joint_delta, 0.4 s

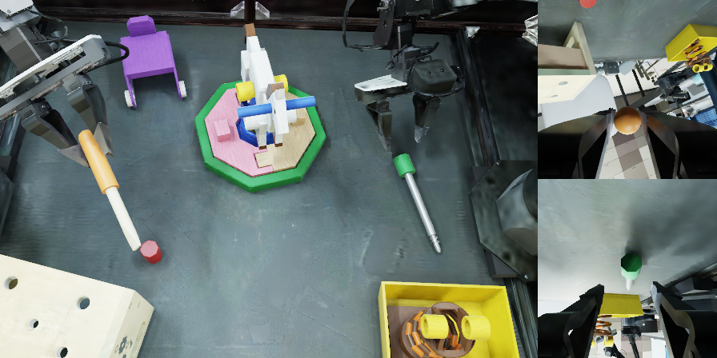R joints -49 18 26 18 86 -161, 128 -262 55, -65 -19 -73, 27 -96 1, 50. L joints 36 -22 41 -56 73 -53, -10 169 233, -60 -53 -59, 42 -84 34, 19. Camera -261 -11 699, 44 -4 -90, 1 -100 5

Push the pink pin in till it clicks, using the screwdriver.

R495501503498499502501 L426472456571487570481
